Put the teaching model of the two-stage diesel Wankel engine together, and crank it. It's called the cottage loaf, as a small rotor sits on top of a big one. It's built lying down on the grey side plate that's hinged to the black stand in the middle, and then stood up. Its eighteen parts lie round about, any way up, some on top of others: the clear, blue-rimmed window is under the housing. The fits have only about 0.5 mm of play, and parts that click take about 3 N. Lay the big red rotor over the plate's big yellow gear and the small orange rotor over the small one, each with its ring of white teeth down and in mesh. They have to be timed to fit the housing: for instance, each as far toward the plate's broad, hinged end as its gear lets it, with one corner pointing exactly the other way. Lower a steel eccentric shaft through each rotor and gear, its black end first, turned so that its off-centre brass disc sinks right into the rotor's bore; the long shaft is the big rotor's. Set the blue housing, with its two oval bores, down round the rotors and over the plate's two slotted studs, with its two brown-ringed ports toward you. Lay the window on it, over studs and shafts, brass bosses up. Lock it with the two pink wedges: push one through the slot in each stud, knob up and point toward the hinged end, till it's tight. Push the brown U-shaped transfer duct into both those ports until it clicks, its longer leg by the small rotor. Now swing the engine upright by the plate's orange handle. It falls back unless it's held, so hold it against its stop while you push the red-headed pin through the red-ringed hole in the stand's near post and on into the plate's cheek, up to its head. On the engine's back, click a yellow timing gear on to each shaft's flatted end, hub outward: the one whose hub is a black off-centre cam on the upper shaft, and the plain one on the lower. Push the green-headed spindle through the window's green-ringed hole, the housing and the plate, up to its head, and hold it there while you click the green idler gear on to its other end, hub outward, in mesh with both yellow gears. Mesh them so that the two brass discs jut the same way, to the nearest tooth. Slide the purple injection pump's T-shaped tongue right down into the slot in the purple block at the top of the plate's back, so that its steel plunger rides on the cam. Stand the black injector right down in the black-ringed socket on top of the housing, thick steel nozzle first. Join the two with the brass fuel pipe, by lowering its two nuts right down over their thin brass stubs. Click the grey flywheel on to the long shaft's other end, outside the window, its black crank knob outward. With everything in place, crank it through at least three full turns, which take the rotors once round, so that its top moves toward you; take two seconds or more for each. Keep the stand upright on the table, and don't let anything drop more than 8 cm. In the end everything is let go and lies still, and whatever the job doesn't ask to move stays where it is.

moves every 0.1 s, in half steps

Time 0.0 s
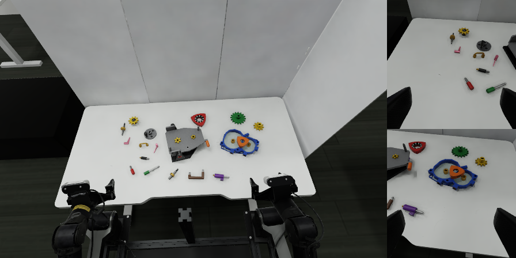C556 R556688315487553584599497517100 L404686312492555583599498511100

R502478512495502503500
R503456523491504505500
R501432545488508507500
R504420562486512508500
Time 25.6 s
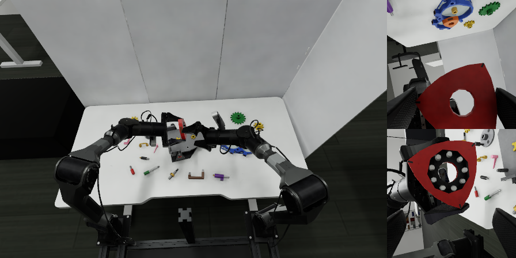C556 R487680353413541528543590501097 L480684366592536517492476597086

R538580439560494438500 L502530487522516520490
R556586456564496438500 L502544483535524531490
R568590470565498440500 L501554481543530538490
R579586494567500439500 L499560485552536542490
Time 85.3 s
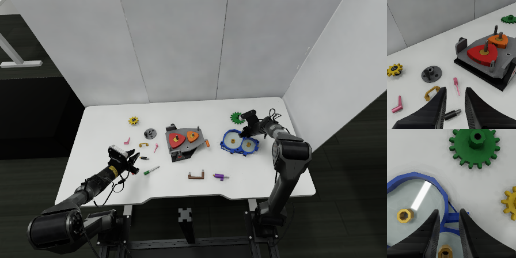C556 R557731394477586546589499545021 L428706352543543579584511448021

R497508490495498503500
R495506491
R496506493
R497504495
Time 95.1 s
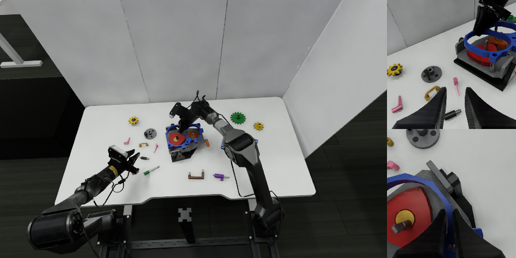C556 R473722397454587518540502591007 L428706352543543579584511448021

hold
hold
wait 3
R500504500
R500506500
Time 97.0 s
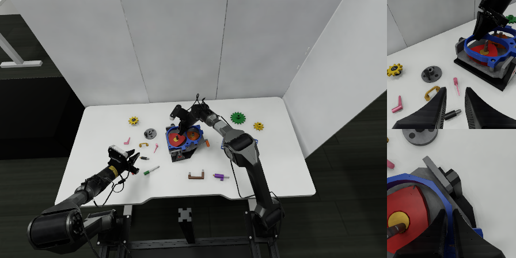C556 R473726397454586519540501591007 L428706352543543579584511448021

R497530499
R497528499
R498530501
R498532501
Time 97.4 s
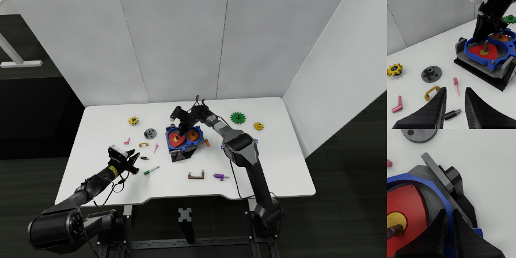C556 R472728397454586519540501592007 L428706352543543579584511448021

R498526501
R499522498
R499516498
R497514499
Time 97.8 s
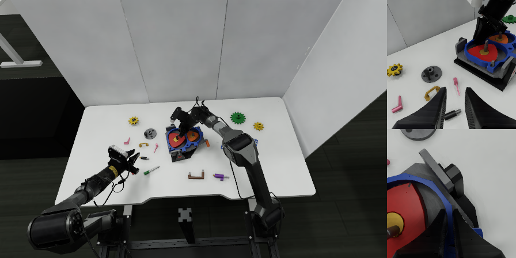C556 R472730397454587519540501592007 L428706352543543579584511448021

R497512499
R497512499
R497510499
R500506500
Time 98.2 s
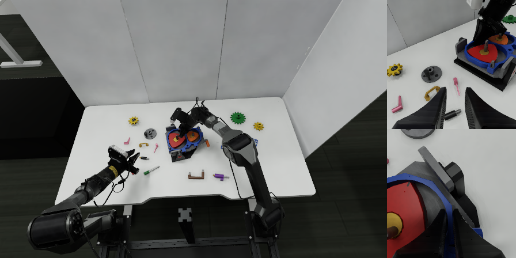C556 R472731397454587519540502592007 L428706352543543579584511448021

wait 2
R500502500
R500498500
R500500500500500500514
R500500500500500500508
hold
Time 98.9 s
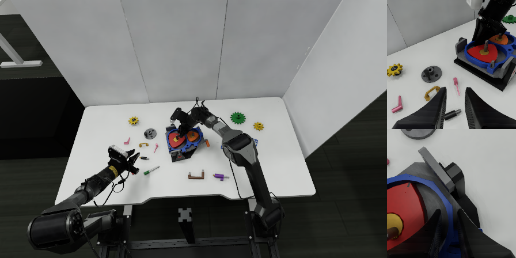C556 R472731397453587519540502592016 L428706352543543579584511448021

hold
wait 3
R512482496
R522466490501504497500
R537452485500510496500
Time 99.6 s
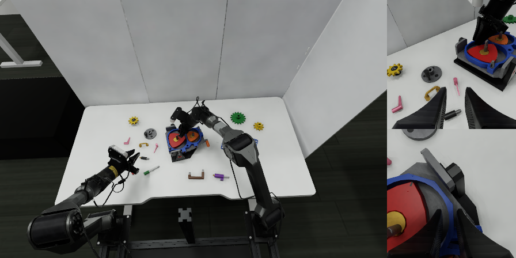C556 R473730396453586519540502591015 L428706352543543579584511448021

R551444481499516494500
R578446476497536490500
R600450471495554487500
R619462472498570488508
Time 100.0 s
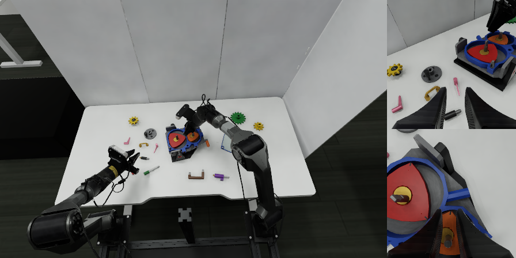C556 R485720392463589527558500581017 L428706352543543579584511448021

R626470477503576489508
R631484482507580492508
R634492482509582495505
R634506482509582500507
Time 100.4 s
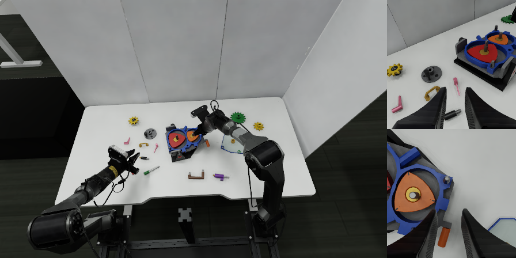C556 R506717388484590541588494548027 L428706352543543579584511448021

R634514482511580503505
R630528480513578507506
R626538480512576509505
R610548481510570510500
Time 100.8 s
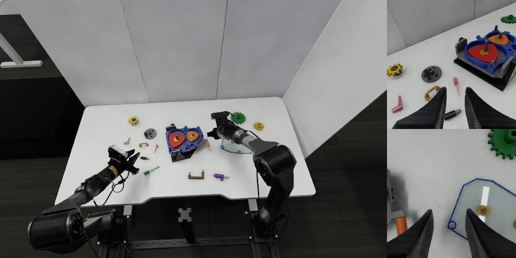C556 R527723385502587549600494505035 L428706352543543579584511448021

R598554484507564512500
R578554485506552511500
R565552485503546510500
R540538490500528504500
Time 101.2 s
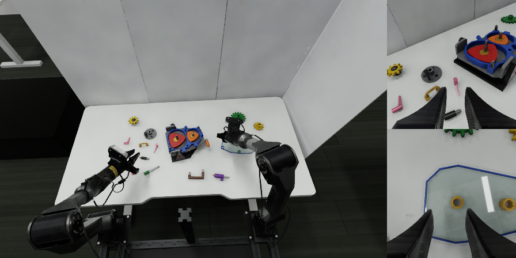C556 R539730383512586549597501475035 L428706352543543579584511448021

R523524492498514501500
R511512494
R508510493
R507510492
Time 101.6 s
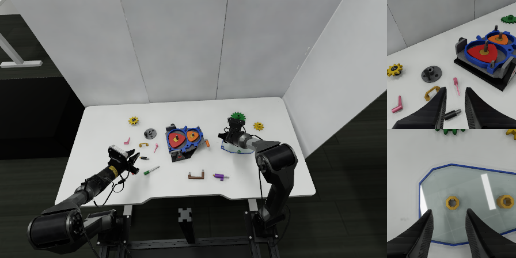C556 R540731383513586549596502471035 L428706352543543579584511448021

R507508492
R506508494
R504504495
R504502498
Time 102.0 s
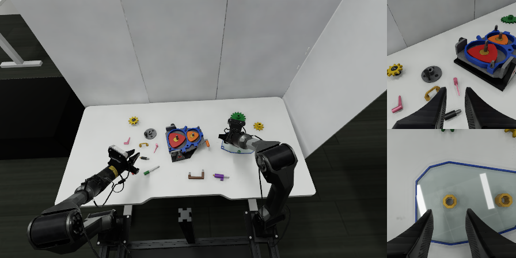C556 R541732382514586548596501471035 L428706352543543579584511448021

hold
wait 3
R502516508
R504528516
R503528519
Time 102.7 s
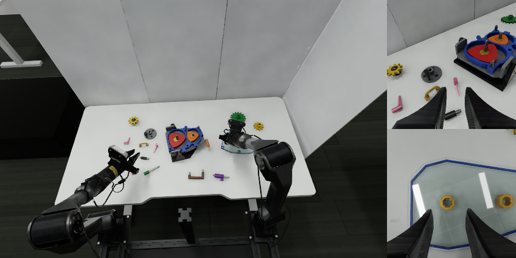C556 R542735383515587548596500471035 L428706352543543579584511448021

R501524520
R500518521
R498512522
R498510522
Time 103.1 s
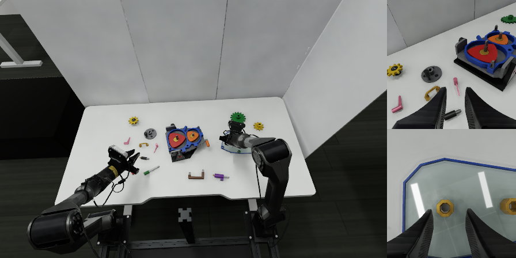C556 R543740384515587547596499471035 L428706352543543579584511448021

R497508520504498503500
R496504518
R496504518
R496506518
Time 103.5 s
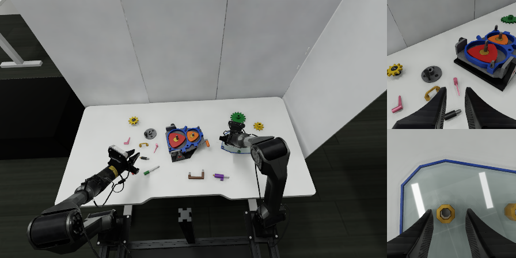C556 R543742386514587547596499472035 L428706352543543579584511448021

R497502515
R496498514
R495494512504500503493
R497492511504500503493
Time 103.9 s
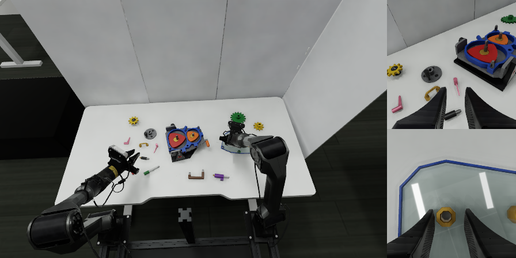C556 R543743386514587547596500472031 L428706352543543579584511448021

R497492511
R496494509
R496494509
R498496505
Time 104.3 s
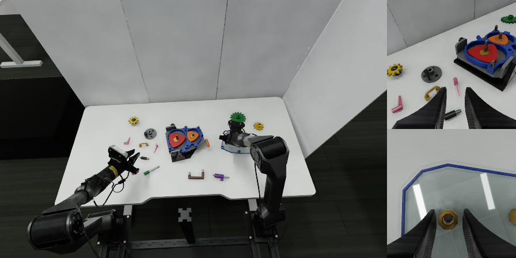C556 R543742387513587548596501472029 L428706352543543579584511448021

R499498503502500499472
R500500500500500500472
R500500500500500500482
R499500498500500500481
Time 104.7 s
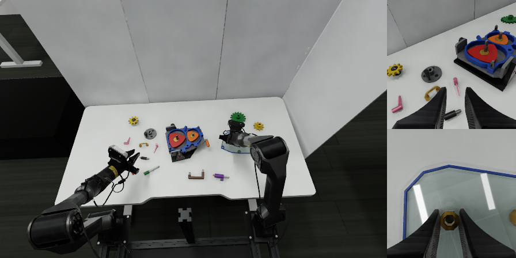C556 R542742388513586549596501472020 L428706352543543579584511448021

R499500498500500500481
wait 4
R499480498
R497460499
R478434498503492496490
R462408500505486493490
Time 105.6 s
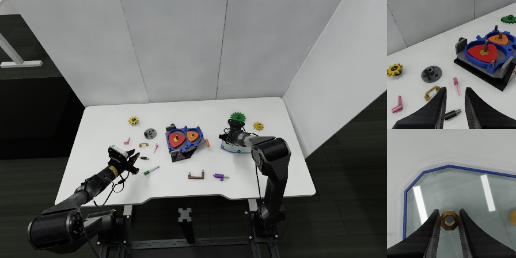C556 R541738387513587548596500473020 L428706352543543579584511448021

R429400499507476492490
R406400498504468491490
R403418498503470494490
R412432497502474495490
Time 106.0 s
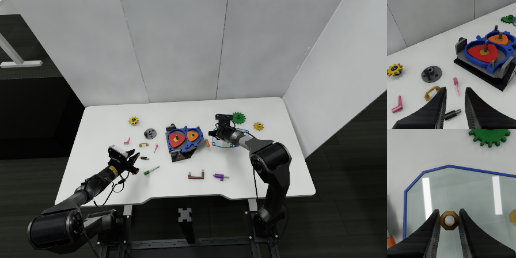C556 R528727387509586551599497487020 L428706352543543579584511448021

R419440498503478496490
R447454499504486498490
R444460498502486499490
R436462498502486499490
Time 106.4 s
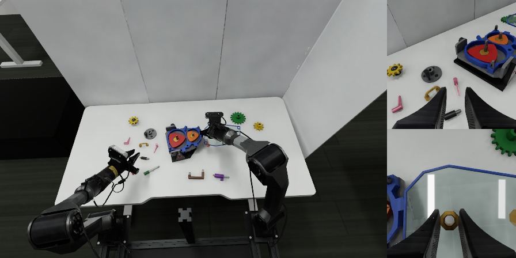C556 R516720386505585552600495498020 L428706352543543579584511448021

R423458501502484499490
R441468500500486500490
R438472499501486502490
R431474499501486502490
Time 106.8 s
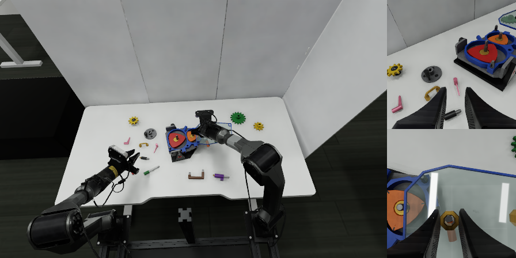C556 R505717386501586552600496505020 L428706352543543579584511448021

R419470498501486502490
R438474499501488502490
R437474497501488502490
R430476497499488503490
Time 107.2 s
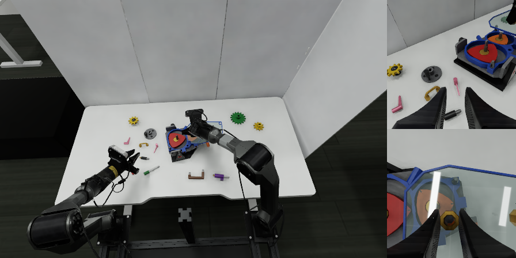C556 R494715385497586551599497512020 L428706352543543579584511448021

R418476496499486503490
R436478496501488502490
R440480494501490502490
R444482496502492504490
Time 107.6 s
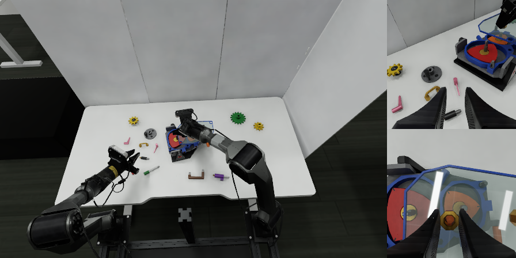C556 R483714385494586550599497517020 L428706352543543579584511448021

R443482499500492504490
R446482497500492504490
R464482497502494504490
R474488498
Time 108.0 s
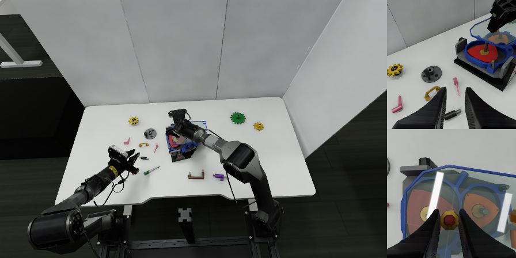C556 R476714384491587549598499520020 L428706352543543579584511448021

R477492499501496502490
R475494500
R477492499
R478490498502496504490
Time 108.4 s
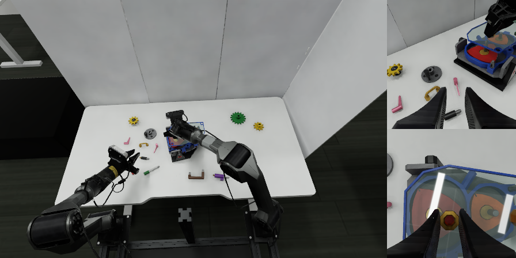C556 R473716384491587549598499521020 L428706352543543579584511448021

R479488500503496505490
R479488500503496505490
R479486502503496505490
R480482501505496504490
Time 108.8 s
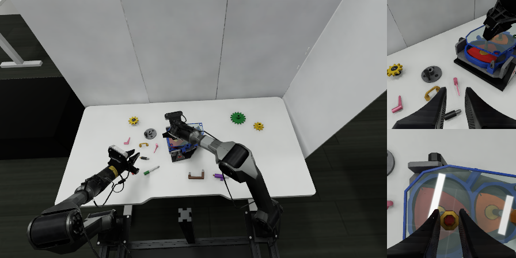C556 R472718384491587548598499521020 L428706352543543579584511448021

R483482502505498504490
R488482502505498504490
R490482503505498504490
R490482503
R490482503
R492482502
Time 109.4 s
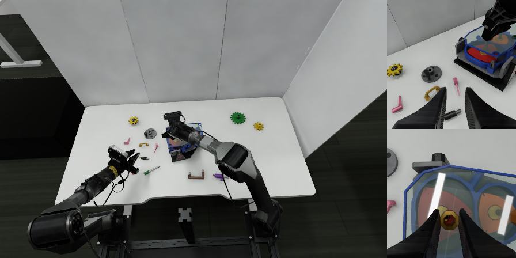C556 R471718384490587548598499522020 L428706352543543579584511448021

R493484504
R496486505
R497488504
R499492503
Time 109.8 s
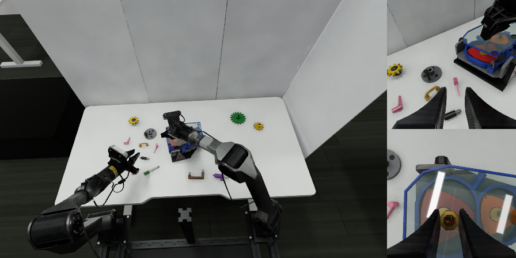C556 R470717384489587549597500523020 L428706352543543579584511448021

R501494502
R500494500
hold
hold
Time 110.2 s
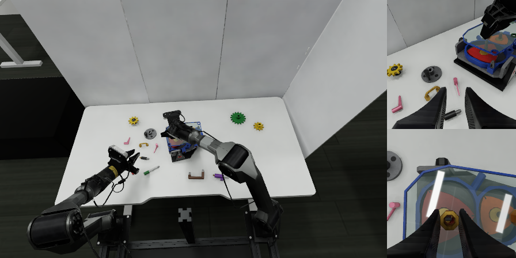C556 R470716384488586549597500523020 L428706352543543579584511448021

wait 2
R499504498
R498506496497498499490
R498508496
R498512496
R499512498
R499510498
R500510496
R500512496
R500512496
R501512497
R501510497
R501510497
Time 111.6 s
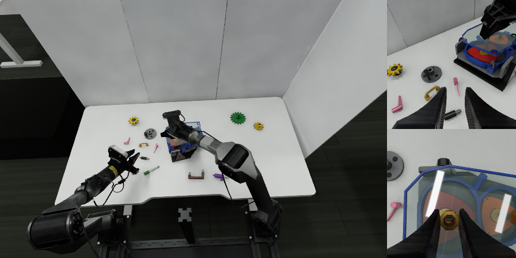C556 R469716384488586549597501523020 L428706352543543579584511448021

R501510497
R502508499
R502508499
R502506499
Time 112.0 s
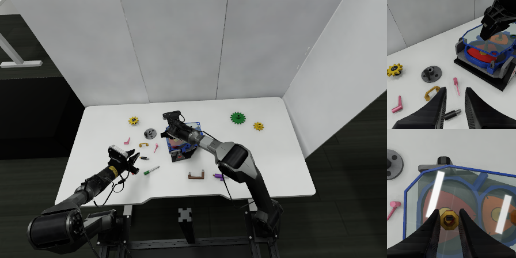C556 R469717384488586549597500523020 L428706352543543579584511448021

hold
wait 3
R500502500
R500506500
R500508500
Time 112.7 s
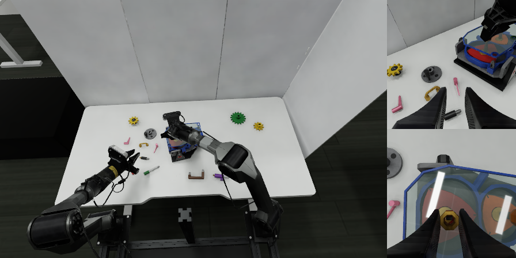C556 R469718384488587548597500524020 L428706352543543579584511448021

R500510500
R501512502
R501514502
R501514502
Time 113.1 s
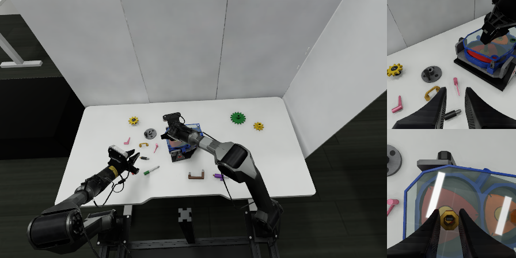C556 R469720383488587548597500524020 L428706352543543579584511448021

R501516502
R502516504
R502516504
R502516504
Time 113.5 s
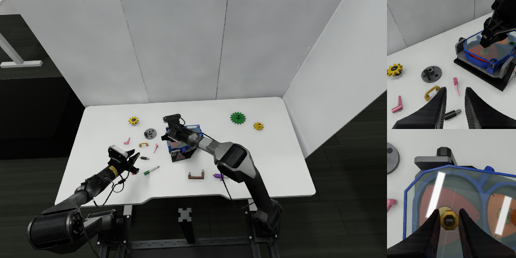C556 R469722383488587548597500524020 L428706352543543579584511448021

R499516503
R501516502
R501520502
R501518502
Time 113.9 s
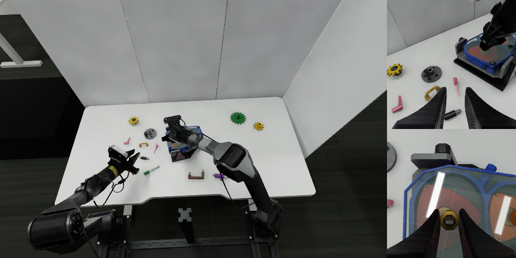C556 R469725384488587548597500524020 L428706352543543579584511448021

R501516502
R501510502
R501506502
hold
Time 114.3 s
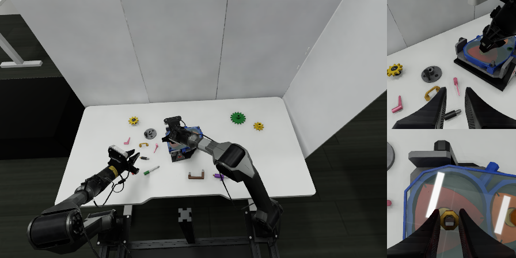C556 R469726384488587548597501524020 L428706352543543579584511448021

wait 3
R500502500
R500500500
R500500500500500500514
R500500500500500500512
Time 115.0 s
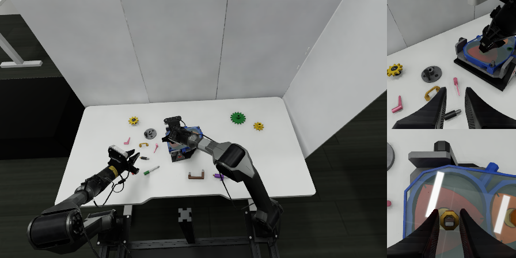C556 R469726384488587549597500524022 L428706352543543579584511448021

R500500500500500500509
hold
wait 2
R505480484 L486502525496492505500
R507460471498498501500 L474504548493486508500
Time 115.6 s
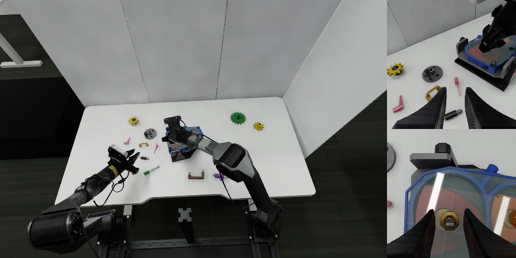C556 R469725383487586549597501524031 L427706354542544580585512449021

R512450446498482508500 L458508577487476514500
R516450428496466514500 L449514596484470517500
R521462421503452523500 L452532610473464521500
R524470421510444531500 L458546616462458523500
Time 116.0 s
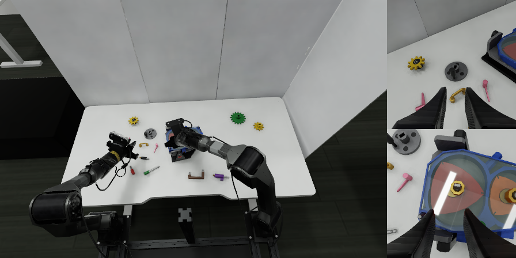C556 R471717373474585545592507539031 L421707367527553581590516460021

R543468432523452535500 L499572596444464519506
R556464440534460534500 L540594569430472513506
R577460454546476527500 L585600527424486502505
R593460466553488522500 L606594498427494499500
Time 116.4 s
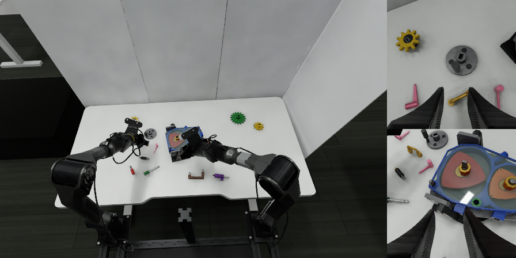C556 R482711360446569549576514563031 L427722382508582557595511470027

R604468478552500513500 L606574477438504495500
R607474483550506505500 L598556467448506492500
R600480492544512497500 L562532476468506495500
R594486493538514495500 L531516486483504498500
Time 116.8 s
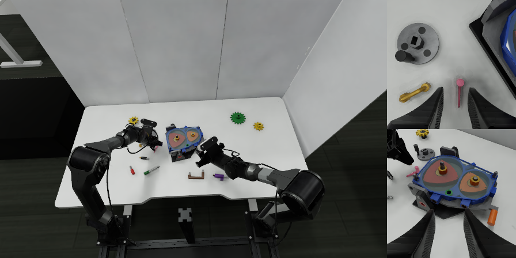C556 R497708357445554564576502565031 L440730379512593535595500468027

R583490494530514493500 L512506493493502499500
R576494493526512493500 L507504496
R550496496517508493500 L508502498
R528498501510506497500 L508502498
